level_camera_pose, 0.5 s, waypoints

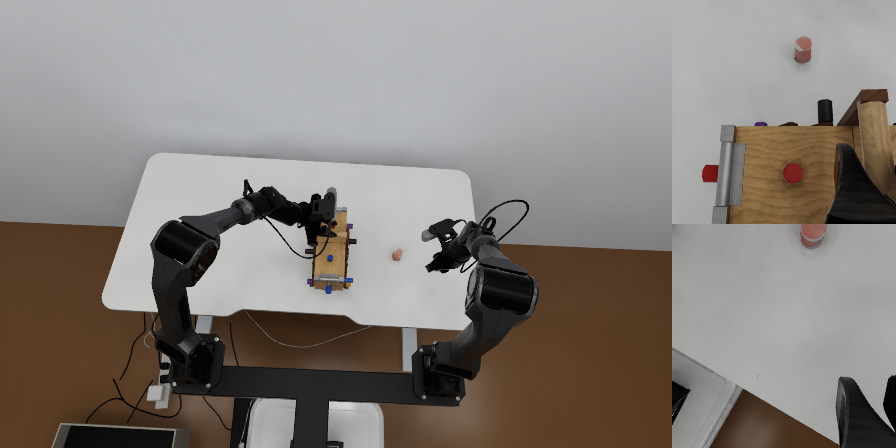R 310 1008 406, -16 98 11, 89 9 46, 20. L 12 960 488, 64 77 0, -5 5 -100, 28. Camera 1200, 2 89 46, 100 -2 0
R577752352484598511589509546020 L503740372564577500495505400028

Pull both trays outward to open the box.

R577752352484598511589509546021 L502743371563578498496501400028
